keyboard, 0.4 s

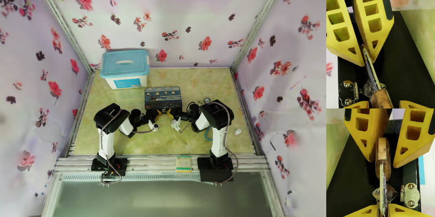R 34 889 479, -93 19 33, -16 -98 10, 4. L -22 894 471, 85 23 48, -19 97 -12, 19. Camera 950, 0 87 50, 100 0 0

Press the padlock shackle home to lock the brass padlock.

R> a1 s1 z26 L> a1 s2 z16
